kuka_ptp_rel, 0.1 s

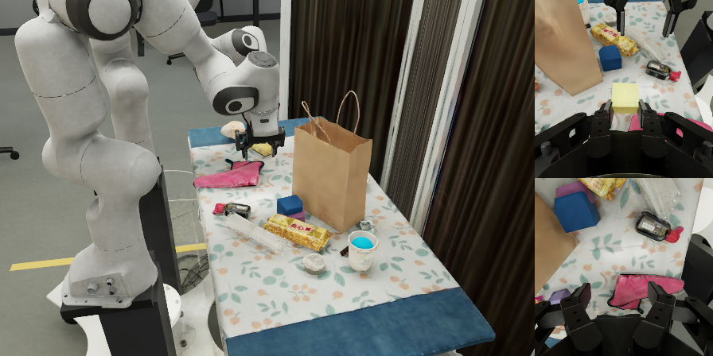R joints 58 -11 -27 -152 21 151 59, 375 11 187, 2 31 -95, -100 2 -1, 70. L joints 19 -6 -14 -149 -52 123 87, 409 162 188, -1 -64 -77, -100 -1 2, 30. Camera 200 -1069 818, 15 82 -55, 98 -18 0

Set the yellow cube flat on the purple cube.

R: PTP_REL {A1 -0.29, A2 0.46, A3 -0.90, A4 -0.23, A5 -1.42, A6 -0.19, A7 -2.92}
R: GRIP(70.5)
L: PTP_REL {A1 -0.15, A2 0.07, A3 -0.13, A4 -0.89, A5 -3.22, A6 2.88, A7 -0.54}
L: GRIP(0.0)
